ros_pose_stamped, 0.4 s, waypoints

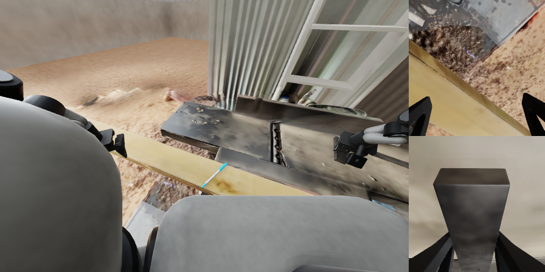R 396 -553 37, 25 -19 -95, 58 81 -1, 37. L 280 369 144, -1 0 -100, -41 91 0, 89. Base. Camera 65 61 476, 69 0 -72, 0 -100 0
right_pose: {position: {x: 0.3962, y: -0.5530, z: 0.0369}, orientation: {x: 0.303, y: 0.940, z: -0.054, w: 0.149}}
right_gripper: {position: 0.0371}
left_pose: {position: {x: 0.2800, y: 0.3688, z: 0.1439}, orientation: {x: 0.211, y: -0.977, z: -0.001, w: 0.003}}
left_gripper: {position: 0.0892}
base: {forward: 0.0000, left: 0.0000, turn_left: 0.000}

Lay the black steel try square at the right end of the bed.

right_pose: {position: {x: 0.4000, y: -0.5460, z: 0.0159}, orientation: {x: 0.299, y: 0.942, z: -0.045, w: 0.148}}
right_gripper: {position: 0.0763}
left_pose: {position: {x: 0.2800, y: 0.3689, z: 0.1439}, orientation: {x: 0.211, y: -0.978, z: -0.002, w: 0.004}}
base: {forward: 0.0000, left: 0.0000, turn_left: -0.002}
